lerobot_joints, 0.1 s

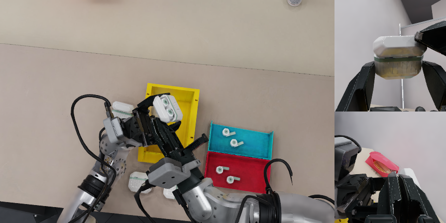R joints -89 -48 66 -38 64 31 -52, 303 64 264, 79 62 2, 49 -65 58, 1. L joints -41 25 -23 19 -62 -33 -47, 339 46 240, 34 -63 70, -88 -48 0, 53. Camera 107 15 1005, 29 4 -96, 15 -99 0
{"right_j1.pos": -88.5, "right_j2.pos": -47.8, "right_j3.pos": 66.3, "right_j4.pos": -37.7, "right_j5.pos": 64.1, "right_j6.pos": 30.9, "right_j7.pos": -51.5, "right_grip.pos": 2, "left_j1.pos": -40.6, "left_j2.pos": 25.2, "left_j3.pos": -23.5, "left_j4.pos": 19.3, "left_j5.pos": -62.1, "left_j6.pos": -32.7, "left_j7.pos": -46.7, "left_grip.pos": 65}

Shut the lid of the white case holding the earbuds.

{"right_j1.pos": -89.1, "right_j2.pos": -48.0, "right_j3.pos": 65.9, "right_j4.pos": -37.7, "right_j5.pos": 65.6, "right_j6.pos": 31.6, "right_j7.pos": -50.2, "right_grip.pos": 2, "left_j1.pos": -40.8, "left_j2.pos": 25.3, "left_j3.pos": -23.5, "left_j4.pos": 19.4, "left_j5.pos": -62.4, "left_j6.pos": -33.0, "left_j7.pos": -47.5, "left_grip.pos": 57}
